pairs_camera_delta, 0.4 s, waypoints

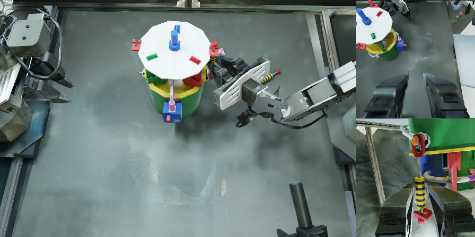R 81 -133 790, -62 -52 59, -77 55 -32, 12. L -202 -50 613, 64 36 68, -3 90 -44, 24. Camera 836, -1 -44 -90

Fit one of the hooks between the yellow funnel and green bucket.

R: position x=+1 y=+7 z=+2 rotation rx=+4.2 ry=+0.6 rz=-0.8 grip=-12 | L: position x=+0 y=+0 z=+0 rotation rx=+0.0 ry=+0.0 rz=+0.1 grip=+1
